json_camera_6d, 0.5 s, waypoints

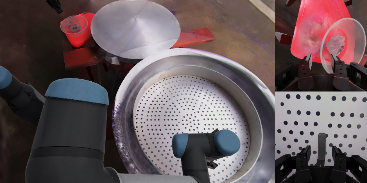R 273 291 772, 0 48 88, 55 74 -40, 43. L -537 -555 1174, 38 66 65, 72 23 -65, 37. Camera 864, 0 -48 -88
{"right": {"position": [0.273, 0.291, 0.772], "rotation": [0.838, -0.479, 0.263, 0.546, 0.736, -0.400], "gripper": 0.043}, "left": {"position": [-0.537, -0.555, 1.174], "rotation": [0.576, -0.718, 0.391, 0.724, 0.227, -0.651], "gripper": 0.037}}

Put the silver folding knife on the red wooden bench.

{"right": {"position": [0.272, 0.298, 0.783], "rotation": [0.844, -0.471, 0.258, 0.537, 0.741, -0.403], "gripper": 0.025}, "left": {"position": [-0.537, -0.555, 1.174], "rotation": [0.577, -0.717, 0.391, 0.724, 0.229, -0.650], "gripper": 0.037}}
